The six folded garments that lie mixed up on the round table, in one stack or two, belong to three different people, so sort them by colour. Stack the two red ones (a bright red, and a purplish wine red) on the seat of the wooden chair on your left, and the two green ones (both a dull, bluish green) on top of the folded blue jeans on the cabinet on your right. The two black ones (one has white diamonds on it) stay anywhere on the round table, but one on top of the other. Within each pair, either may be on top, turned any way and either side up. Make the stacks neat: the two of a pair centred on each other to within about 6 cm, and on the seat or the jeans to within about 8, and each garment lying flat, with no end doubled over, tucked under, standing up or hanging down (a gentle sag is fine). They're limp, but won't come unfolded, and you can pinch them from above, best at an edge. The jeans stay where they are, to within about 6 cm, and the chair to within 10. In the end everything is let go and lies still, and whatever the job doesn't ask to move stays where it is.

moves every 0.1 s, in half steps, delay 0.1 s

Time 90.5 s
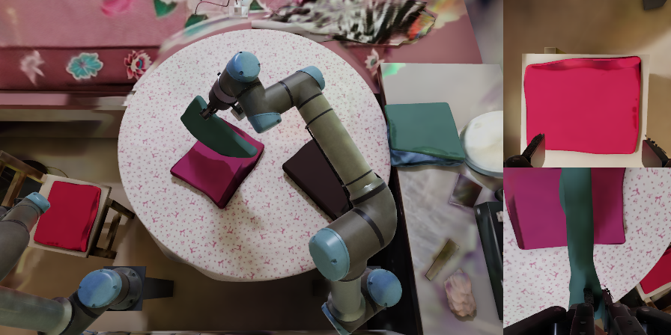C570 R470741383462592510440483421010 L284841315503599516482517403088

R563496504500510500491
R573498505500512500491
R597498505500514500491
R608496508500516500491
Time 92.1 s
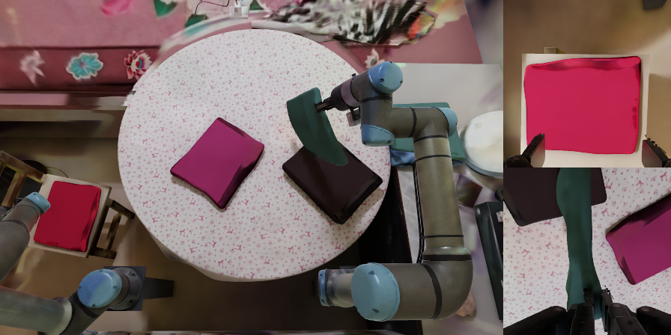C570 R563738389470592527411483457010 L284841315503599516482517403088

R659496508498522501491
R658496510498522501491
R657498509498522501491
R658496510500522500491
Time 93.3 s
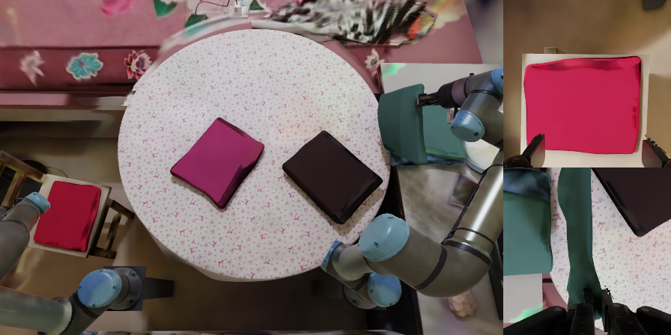C570 R651743398481592535402483491010 L284841315503599516482517403088

R623556541494504500491
R620562544491502499491
R618572543485500499491
R616574543481500500491
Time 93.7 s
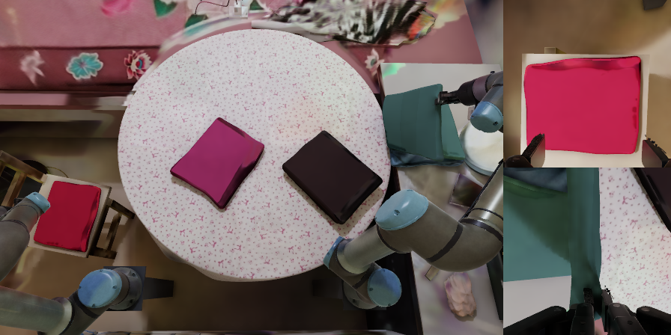C570 R673753406482593531402483494010 L284841315503599516482517403088

R611580541477500501491
R609582542475500500491
R604588539475500500491
R601590538475500500491
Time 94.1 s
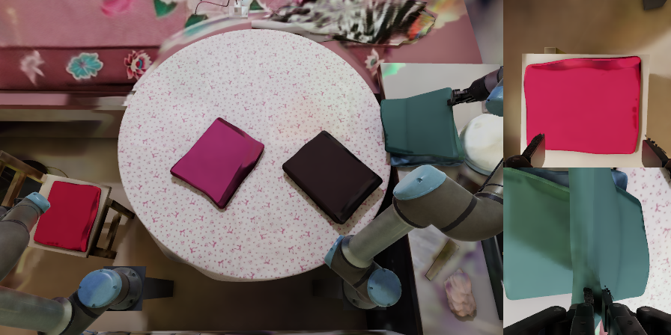C570 R693767413482597517402483496010 L284841315503599516482517403088

R594594534477500501491
R591594533479500501491
R579594528483500499491
R574592526485500501491
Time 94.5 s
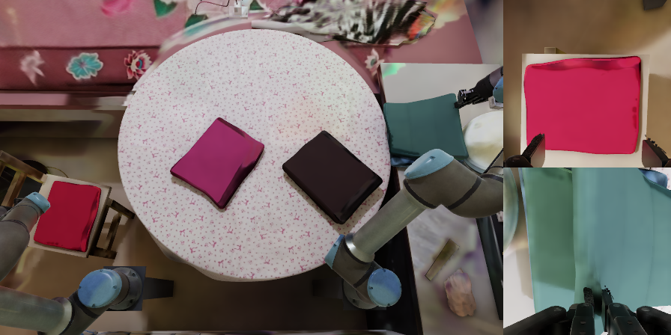C570 R708782419482598505402482499010 L284841315503599516482517403088

R560582522492500501491
R553576520
R539564514
R534556514
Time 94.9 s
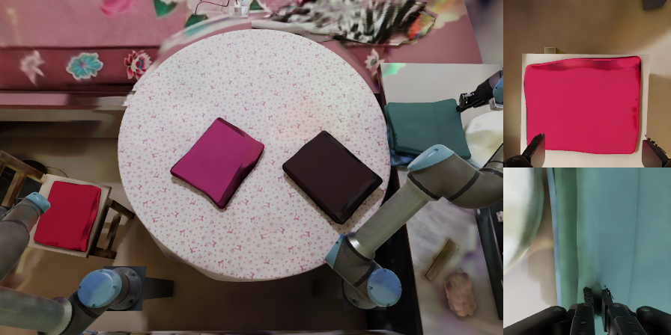C570 R719797423482598501402482500010 L284841315503599516482517403088

R522544509
R517538507
R509526503
R506520500
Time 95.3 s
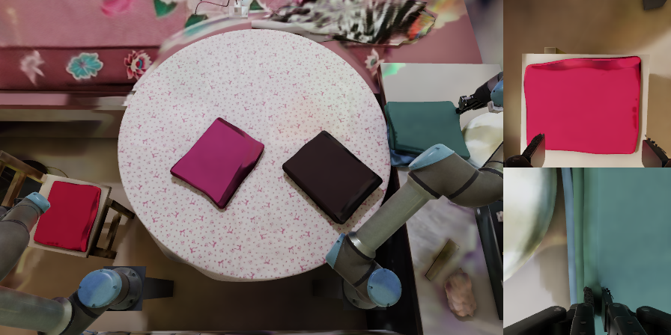C570 R722803425482598501402482500010 L284841315503599516482517403088

R503510501498500501522
R502506499498500501522
R500504500498500501522
R499504498498500501512
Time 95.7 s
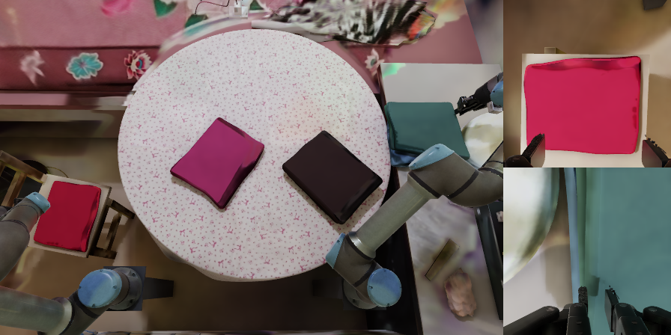C570 R723804425482598500402482500031 L284841315503599516482517403088

R500504500
hold
hold
hold
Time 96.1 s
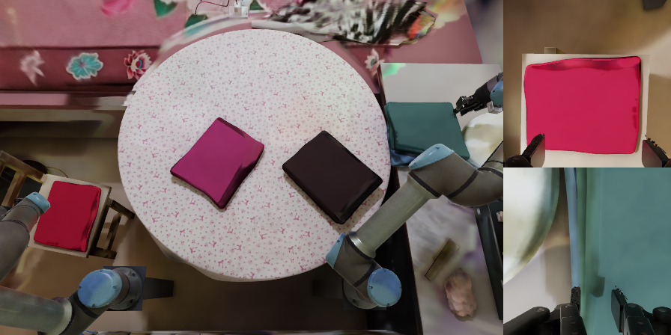C570 R723805425481598500402481500031 L284841315503599516482517403088

hold
R497494497500500500540 L507496502
R496488493499500498540 L515492506
R490468484499500498540 L532480514500504500500
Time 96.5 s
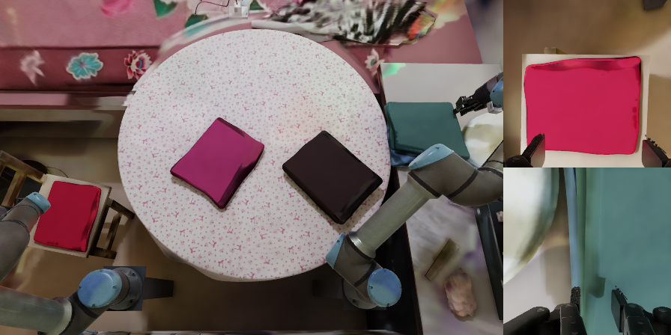C570 R723804424481598499402481500044 L285841315504599516482517403088

R487452479502500499540 L547472520
R477430470502500499531 L569458530500506500500
R471418465502500499518 L584450535500506500500
R461396458500500500505 L606438545502510499500
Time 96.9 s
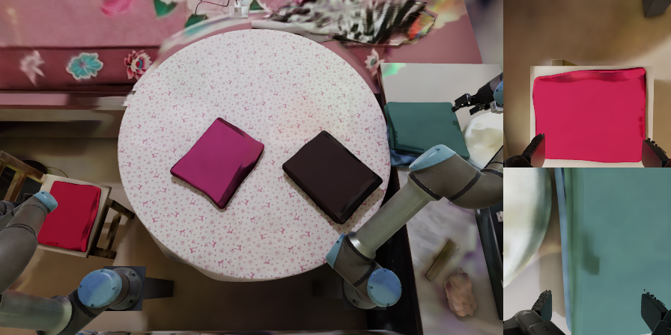C570 R719794419482598500402482500087 L296834320504599516479516404088

R454386456 L618432551502510499500
R449378454 L630428553502512499500
R446380457 L633430550500512500500
R447392463 L637434545500512500500
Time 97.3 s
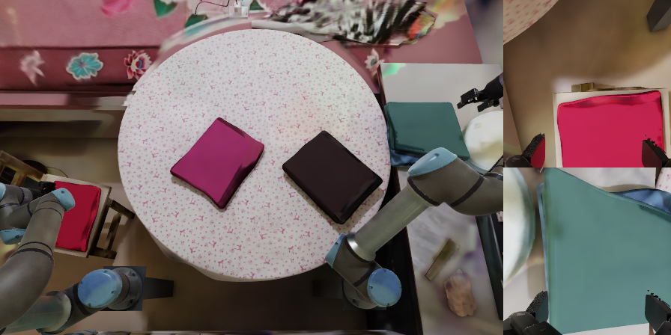C570 R711776412482598499402482500088 L316823329506599516473517405088

R451402468 L640438540500510500500
R463422477 L644442534501510502500
R468434481 L647446529501512502500
R479458488 L649450524500512500500
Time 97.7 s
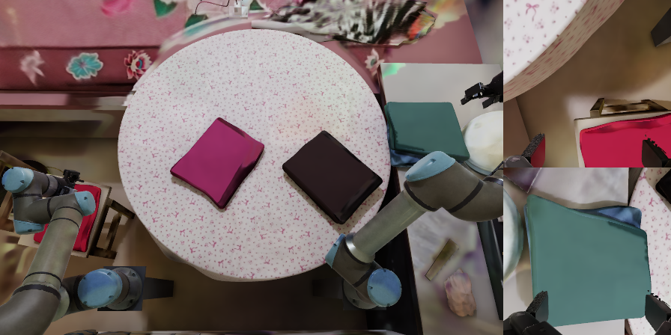C570 R703760407482598499402482500088 L342812336506599516466517407088

R484468491 L651452521500512500500
R494484496 L652454519502510499500
R497488499 L654452520502512499500
R500494500 L652452519502512499500
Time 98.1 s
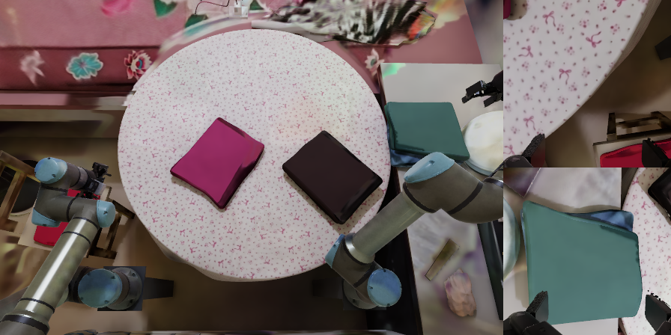C570 R701755405482598499402482500088 L373803340508598515459517411088

R498496501 L654452520500512500500
L652454519500510500500
L654454520500510500500
L650456519500512500500
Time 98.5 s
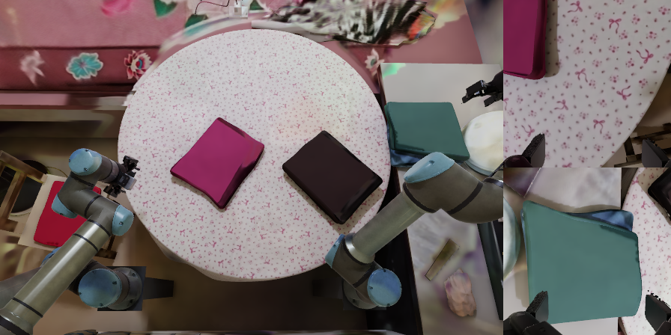C570 R701755405482598500402482500088 L398795343509598515453517414088

L650456519500512500500
L632460517500510500500
L619464515500508500500
L592472511500506500500
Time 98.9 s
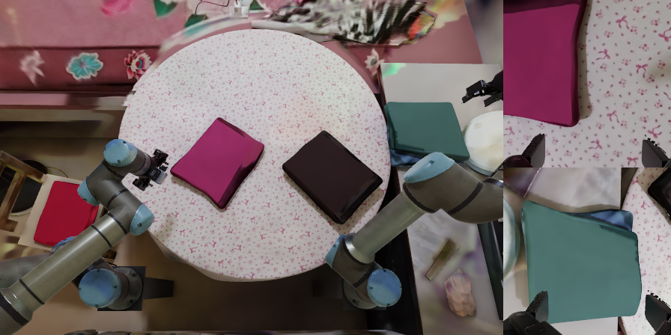C570 R701755405482598500402482500088 L424788346510598514447517417088

L577478510500506500500
L549486507
L533490504
L513494502
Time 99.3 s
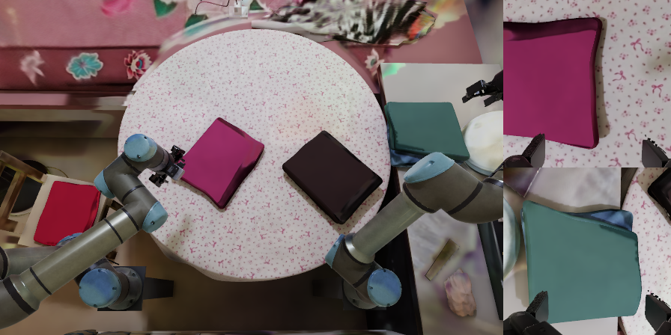C570 R701755405482598500402482500088 L437784348510599514444517419088

L506498500
hold
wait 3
L504506499
L508514499
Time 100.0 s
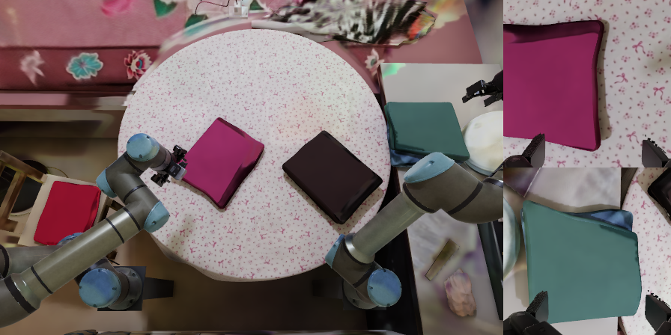C570 R701755405482598500402482500088 L438784348510598514444517419088

L520534496
L527550493
L542574488
L551590487
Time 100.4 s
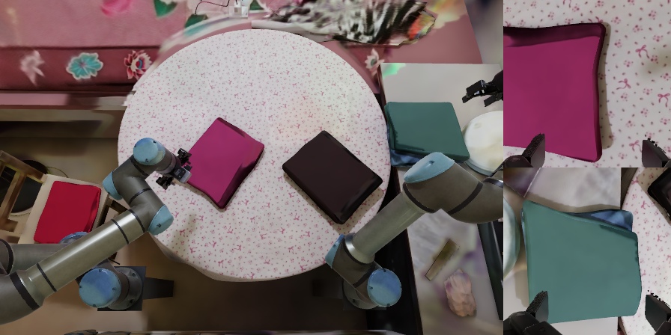C570 R701755405482598500402482500088 L442790347510598514444517419088

L558606485
L560612484
L556610485
L551604487503500501500
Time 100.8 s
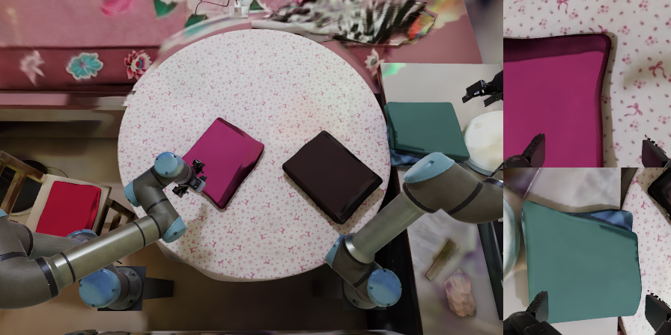C570 R701755405482598500402482500088 L453809345510598514444517419088

L537588490
L529578492
L516556497
L508542497
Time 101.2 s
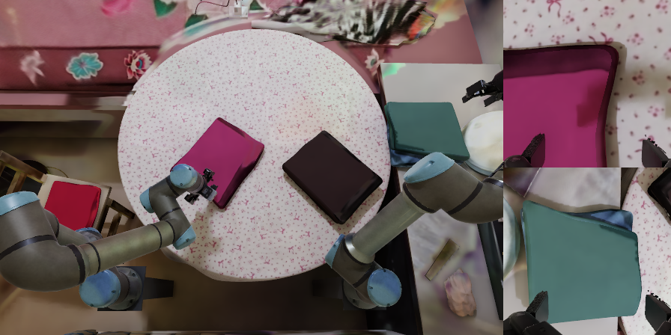C570 R701755405482598500402482500088 L460826343510598515444518419088

L500522500
L500516500
L500506500
hold
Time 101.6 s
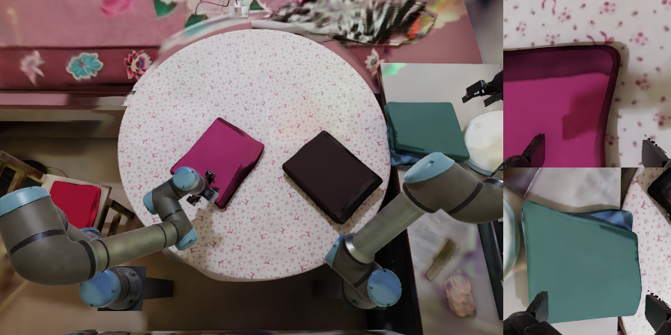C570 R701755405482598500402482500088 L460830343510598515444518419088

hold
hold
L500500500500500500460
L500500500500500500460
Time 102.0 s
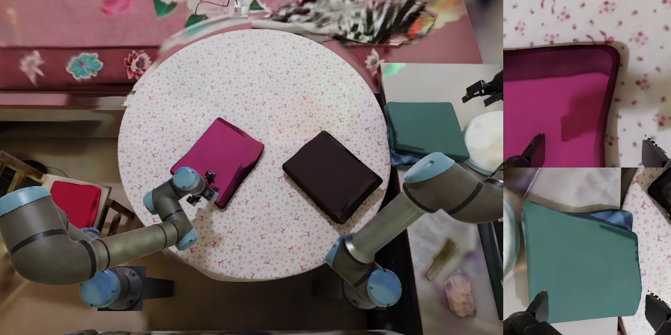C570 R701755405482598500402482500088 L460830343510598515444518419087

L500500500500500500460
L500500500500500500460
L500500500500500500460
L500500500500500500460
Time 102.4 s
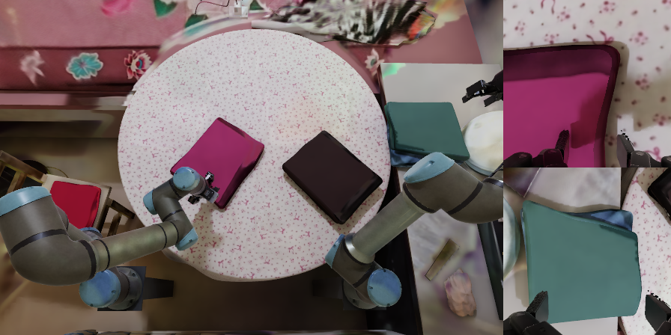C570 R701755405482598500402482500088 L460830343510598515444518419040

L500500500500500500467
L500500500500500500483
L500500500500500500491
L500500500500500500491
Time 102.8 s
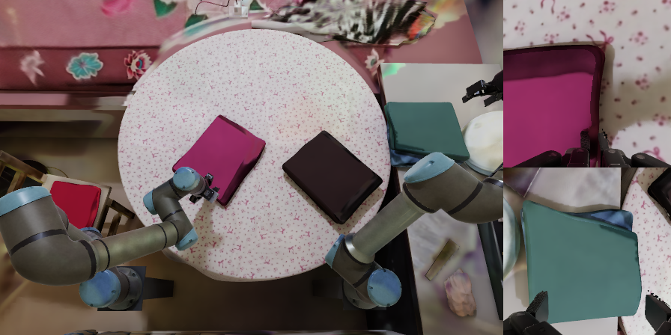C570 R701755405482598500402482500088 L460830343510598515444518419010

L500500500500500500491
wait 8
L500492500
L501484502
L502458506
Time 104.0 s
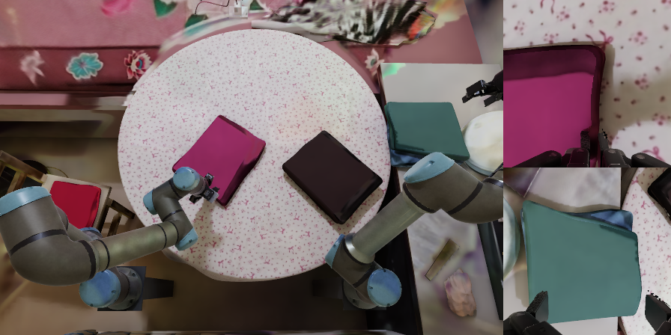C570 R701755405482598500402482500088 L460829343510598515444518419010

L505440509
L504410511
L504396513497500499491
L507374521
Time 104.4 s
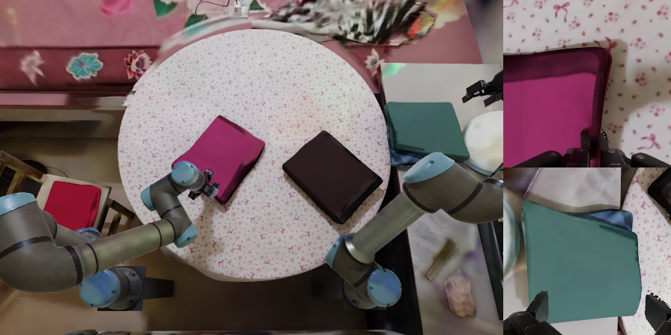C570 R701755405482598500402482500088 L461817344510598515444518419009

L511366526497500497491
L514356535496500495491
L516354541496500493491
L520352552492498490491
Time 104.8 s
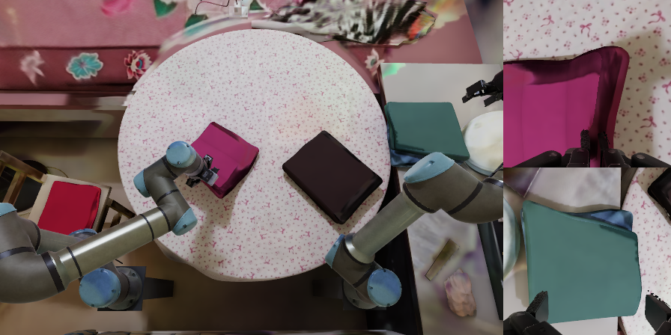C570 R701755405482598500402482500088 L463789350512599512444517419009

L522352558492498488491
L524352566491500486491
L524352566491500486491
L524360564491500486491
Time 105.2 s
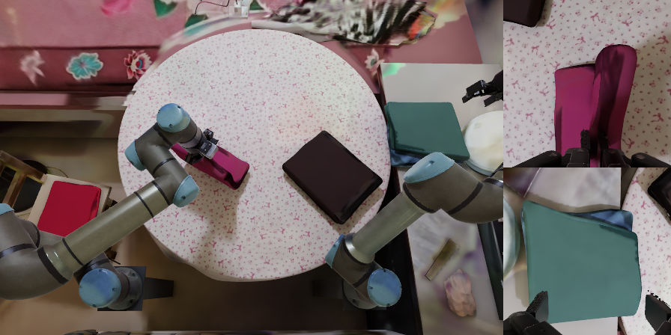C570 R701755405482598500402482500088 L467765360519598507446517418009

L522370560491500486491
L519396551492500490491
L516414541493500492492
L511446526496500495491
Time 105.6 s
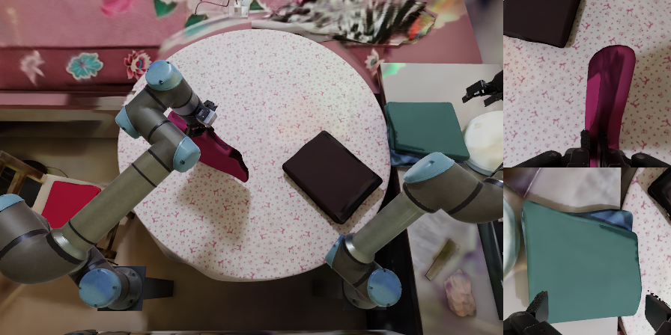C570 R701755405482598500402482500088 L471741371527596502448516416009

L506464519
L503486508
L502494506
hold
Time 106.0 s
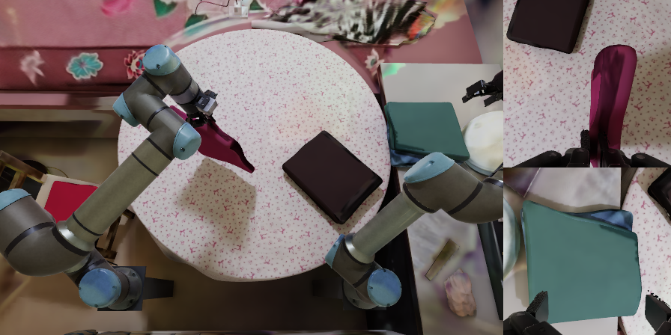C570 R701755405482598500402482500088 L472736373528596501448517417009

hold
hold
hold
hold
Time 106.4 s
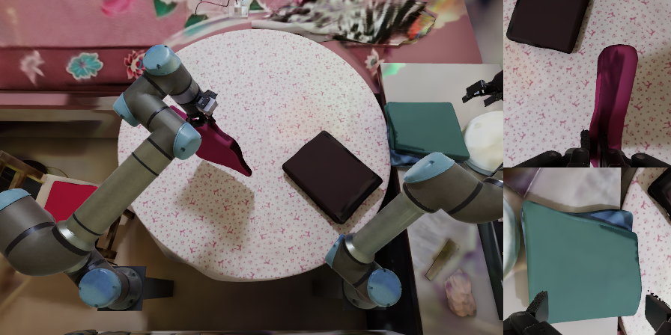C570 R701755405482598500402482500088 L472736373528596501448517417009

hold
hold
hold
hold
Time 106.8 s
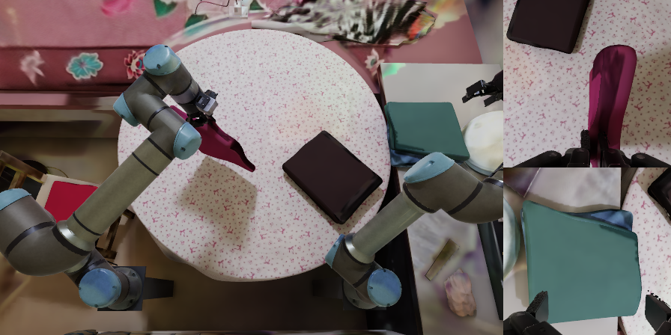C570 R701755405482598500402482500088 L472736373528596501448517416009

hold
hold
hold
hold
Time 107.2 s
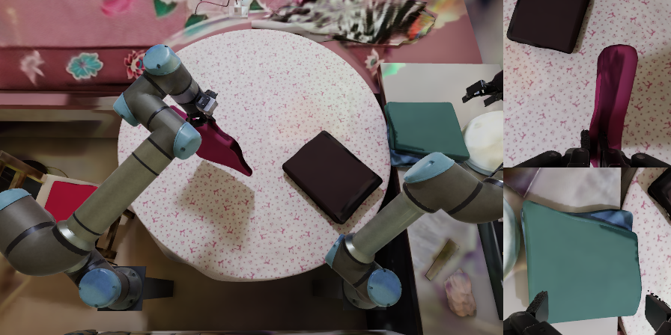C570 R701755405482598500402482500088 L472736373528596501448517416009

L493500498499500498492
L487498498
L468500500499498498492
L455498505
